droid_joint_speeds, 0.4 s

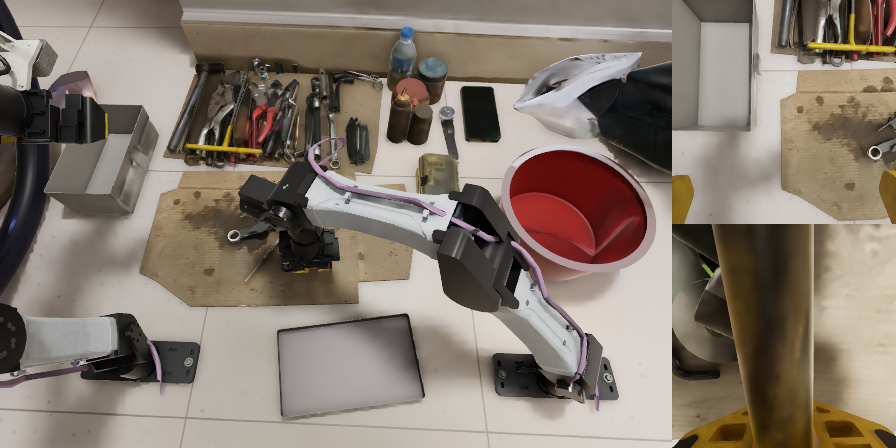R joints 66 138 121 -75 -4 59, 177 63 37, -7 -1 -100, 12 -99 0, 18. L joints 14 77 98 -84 7 11, 273 407 304, 47 -1 -88, 2 -100 2, 94. Camera -83 -6 722, 46 4 -89, 4 -100 -2

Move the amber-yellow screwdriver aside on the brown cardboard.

[-0.10, -0.15, -0.41, 0.25, -0.11, 0.40, 1.00, 0.00, 0.00, 0.00, 0.00, 0.00, 0.00, 0.00]
